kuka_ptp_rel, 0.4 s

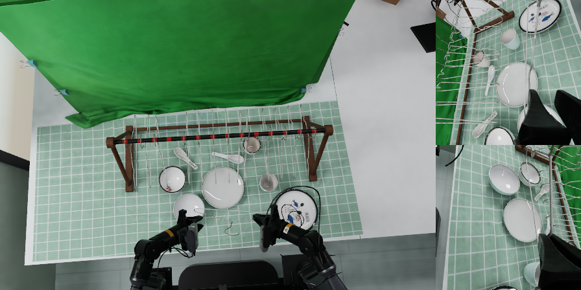R joints 24 57 -46 36 45 -92, 212 -101 237, 41 64 -65, 87 -6 49, 2. L joints -17 58 -49 -45 54 103, 210 104 242, 35 -69 -64, -87 1 -49, 25. Camera 165 41 1524, 24 -2 -97, -7 -100 0

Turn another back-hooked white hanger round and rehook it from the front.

R: PTP_REL {A1 -0.45, A2 1.54, A3 -0.05, A4 2.25, A5 0.48, A6 -3.93}
R: GRIP(0.0)
L: GRIP(25.6)
